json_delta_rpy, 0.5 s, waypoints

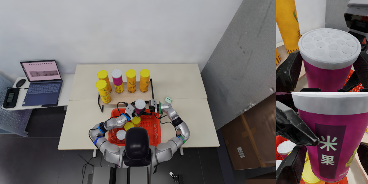R 297 -25 229, 7 98 -17, 100 -7 1, 66. L 299 -23 268, 68 -73 -9, -73 -68 0, 67. Camera -129 11 1174, 50 -2 -86, -3 -100 1

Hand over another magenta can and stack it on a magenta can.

{"right": {"position": {"x": -1.7, "y": 3.8, "z": -2.4}, "rotation": {"roll": -0.3, "pitch": -0.1, "yaw": 0.2}, "grip": 0.65}, "left": {"position": {"x": -15.4, "y": 17.5, "z": 0.0}, "rotation": {"roll": -0.2, "pitch": 0.0, "yaw": 0.2}, "grip": 1.00}}
